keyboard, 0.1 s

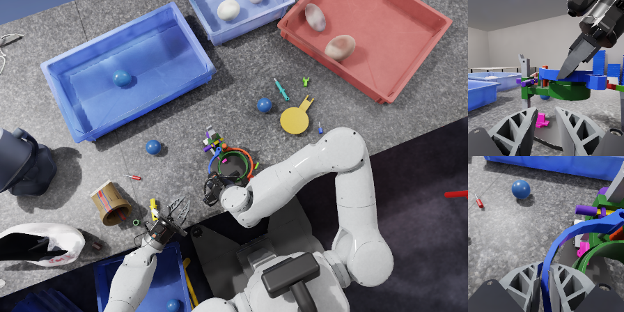R -73 1069 183, -42 77 48, 75 0 66, 8. L -172 1097 109, 59 -6 80, 81 0 -59, 17. Camera 1257, 0 97 24, 100 0 0

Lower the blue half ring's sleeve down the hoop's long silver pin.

R> f2 x8
